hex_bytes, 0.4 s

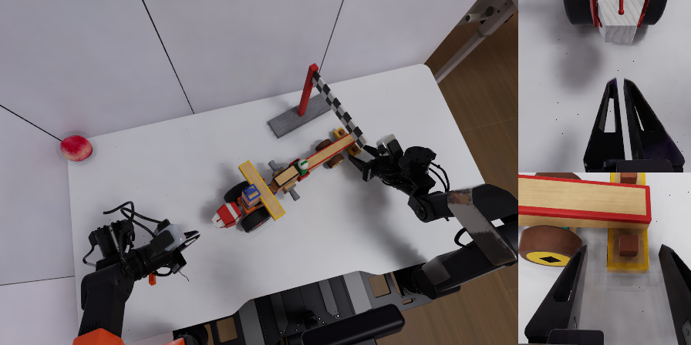R 283 780 286, -55 50 67, 81 14 57, 53. L -157 708 45, 64 64 43, 57 -2 -82, 6. Camera 823, 0 96 28, 100 0 0

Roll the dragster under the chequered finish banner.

7F28118547F882B800E26800800800800800800F0F
